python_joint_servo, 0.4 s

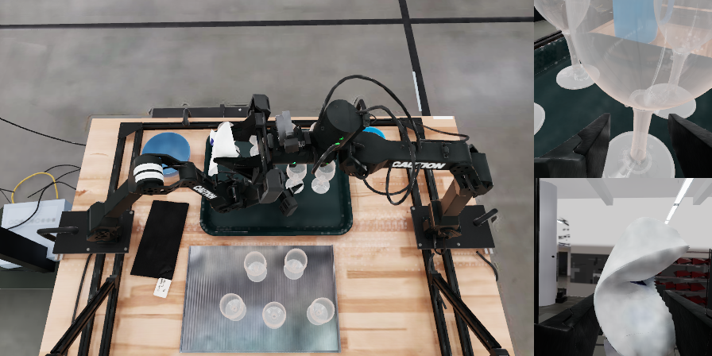R joints -1 101 104 13 -10 1, -12 85 537, -14 96 26, 99 13 3, 40. L joints 12 132 62 51 -16 -6, 155 -72 44, 44 -83 -34, -88 -47 0, 38. Camera -302 4 1047, 42 1 -91, -1 -100 -1
right.servo_j([-0.017, 1.770, 1.822, 0.223, -0.169, 0.017])
right.gripper.move(0.040)
left.servo_j([0.206, 2.306, 1.075, 0.882, -0.275, -0.110])
left.gripper.move(0.038)

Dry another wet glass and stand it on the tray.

right.gripper.move(0.035)
left.servo_j([0.200, 2.265, 1.022, 0.894, -0.281, -0.113])
left.gripper.move(0.040)
